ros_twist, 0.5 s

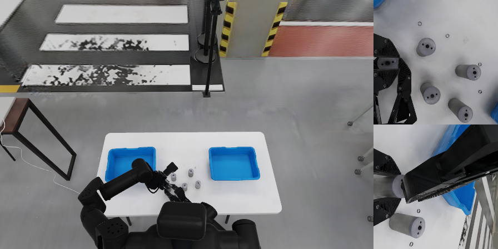R 388 88 40, 67 57 -47, 65 -76 0, 35. L 394 85 95, 23 -26 -94, -76 -65 0, 19. Camera -91 -1 1458, 56 -2 -83, -1 -100 1

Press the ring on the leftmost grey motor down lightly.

right_twist: {linear: {x: 0.000, y: 0.000, z: 0.000}, angular: {x: 0.00, y: 0.00, z: 0.00}}
right_gripper: {position: 0.027}
left_twist: {linear: {x: -0.003, y: 0.006, z: -0.008}, angular: {x: 0.00, y: 0.00, z: 0.01}}
left_gripper: {position: 0.008}
